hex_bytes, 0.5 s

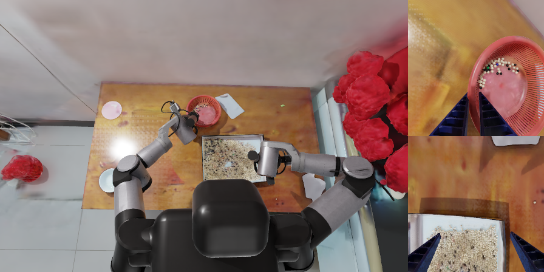R 313 1099 212, 35 93 11, 8 9 -99, 102. L -58 1187 476, 6 84 54, 79 -38 49, 16. Camera 1231, 1 95 31, 100 -1 0

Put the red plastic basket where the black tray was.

80080080080080080000D8A688769D7F97FF7FFFFF
